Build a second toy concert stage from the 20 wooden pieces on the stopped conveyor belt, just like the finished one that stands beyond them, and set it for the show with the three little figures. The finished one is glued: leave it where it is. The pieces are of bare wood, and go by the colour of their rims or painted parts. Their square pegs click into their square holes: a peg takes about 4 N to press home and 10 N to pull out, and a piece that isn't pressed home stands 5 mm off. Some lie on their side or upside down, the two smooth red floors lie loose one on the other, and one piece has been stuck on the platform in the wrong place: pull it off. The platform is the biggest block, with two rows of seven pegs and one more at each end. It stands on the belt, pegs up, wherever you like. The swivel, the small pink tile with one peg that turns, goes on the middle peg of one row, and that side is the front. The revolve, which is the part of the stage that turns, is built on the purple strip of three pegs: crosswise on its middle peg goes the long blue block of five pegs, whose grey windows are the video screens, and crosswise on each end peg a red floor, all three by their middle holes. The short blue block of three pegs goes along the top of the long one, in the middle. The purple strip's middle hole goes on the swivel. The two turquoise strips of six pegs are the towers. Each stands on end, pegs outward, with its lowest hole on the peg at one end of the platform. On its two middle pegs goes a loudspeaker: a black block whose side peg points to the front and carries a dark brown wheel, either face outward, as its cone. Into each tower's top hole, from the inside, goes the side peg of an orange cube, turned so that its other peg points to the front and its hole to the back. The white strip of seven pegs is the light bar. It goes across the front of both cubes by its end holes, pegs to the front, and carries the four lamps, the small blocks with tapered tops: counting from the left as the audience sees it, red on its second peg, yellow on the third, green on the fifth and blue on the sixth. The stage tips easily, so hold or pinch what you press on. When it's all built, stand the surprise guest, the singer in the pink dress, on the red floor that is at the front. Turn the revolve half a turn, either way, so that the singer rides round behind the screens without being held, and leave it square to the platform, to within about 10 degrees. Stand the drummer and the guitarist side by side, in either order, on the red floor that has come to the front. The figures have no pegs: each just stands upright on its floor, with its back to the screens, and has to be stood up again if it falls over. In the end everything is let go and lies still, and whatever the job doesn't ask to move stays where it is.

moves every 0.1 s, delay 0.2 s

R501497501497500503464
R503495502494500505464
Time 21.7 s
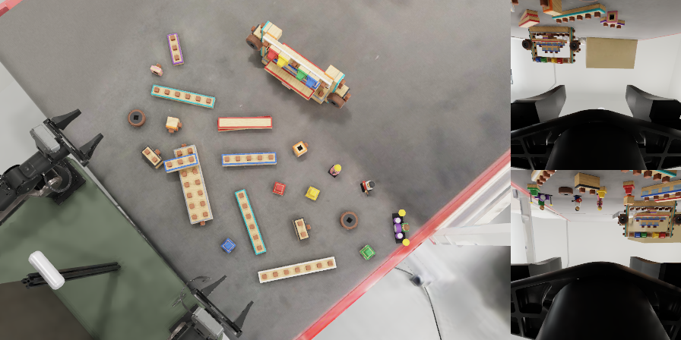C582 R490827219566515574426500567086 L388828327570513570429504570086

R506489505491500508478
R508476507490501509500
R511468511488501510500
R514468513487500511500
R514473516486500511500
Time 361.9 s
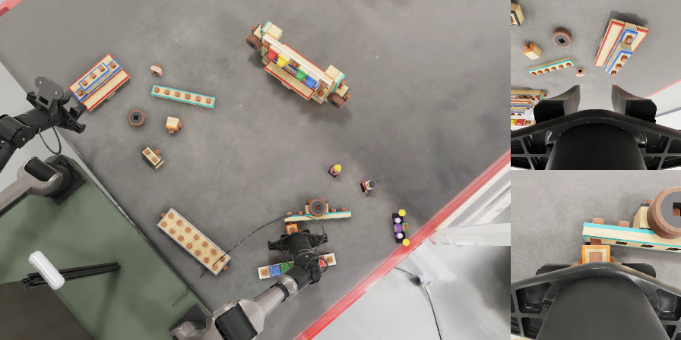C582 R523868258491588546599503515031 L380820338531580552414499552045

R499500505501511499490
R499500505501508499490
R499500506501506498490
R500500505501504498490
R500500504501503498490
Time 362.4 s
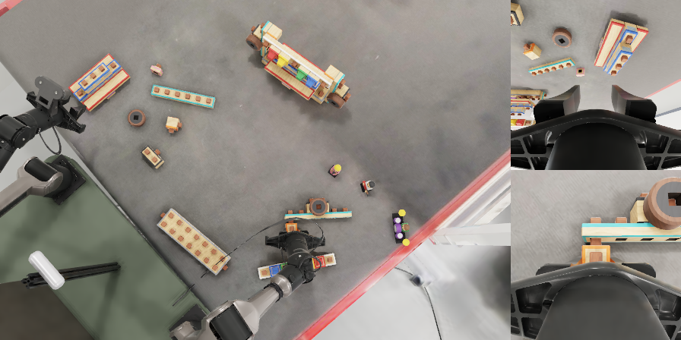C582 R522868259495588547600503505031 L380820338531580552414499552045

R500500503501503499490
R500500503501503499490
R500500503
R500500503
R500500502
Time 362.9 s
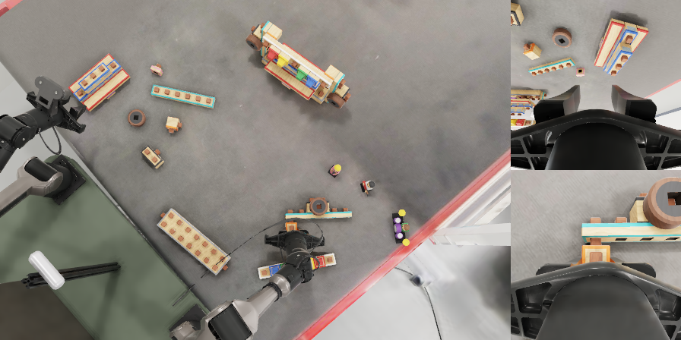C582 R522869260497588547600502503031 L380820338531580552414499552045

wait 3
R502499497
R504498495
R504497494
R503497493500494500490
R503497490500489500490
R503495490499483499490
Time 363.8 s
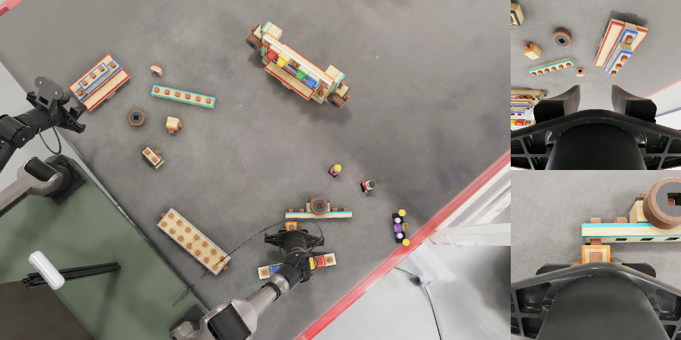C582 R522869260498588548600501503031 L380820338531580552414499552045

R502494493499479500490
R501496495499484500490
R501498495499490500490
R501500496499495501490
R501500496
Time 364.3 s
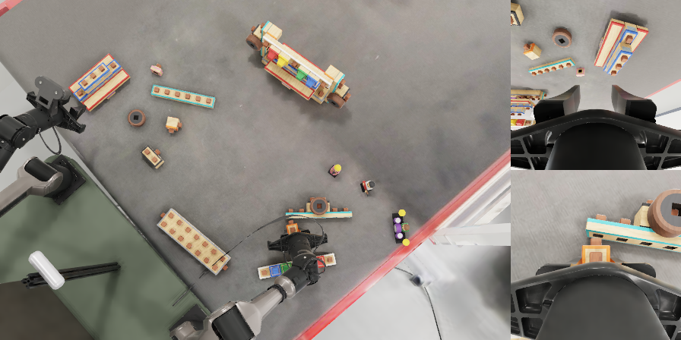C582 R523867258490588547598500522031 L380820338531580552414499552045

R501500496
R501499496
R501499497
hold
hold
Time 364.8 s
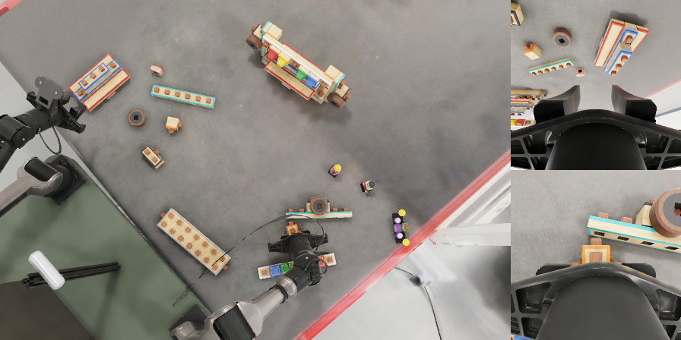C582 R523867257488588546597501524031 L380820338531580552414499552045

hold
hold
R500502502
R500503505
R500504506
R499504508
